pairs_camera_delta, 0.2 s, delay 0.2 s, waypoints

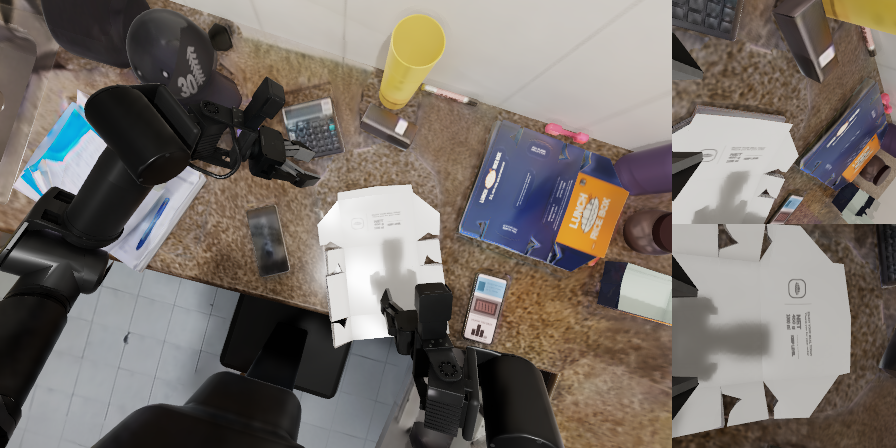R 137 141 583, -3 -42 91, 100 -7 0, 61. L -52 -115 597, 78 16 61, 19 86 -47, 56. Camera 724, 0 -1 -100

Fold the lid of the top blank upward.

R: position x=-8 y=+24 z=+6 rotation rx=-4.3 ry=+0.2 rz=-1.1 grip=-6 | L: position x=+10 y=+8 z=+4 rotation rx=-2.5 ry=-0.5 rz=+3.8 grip=-6
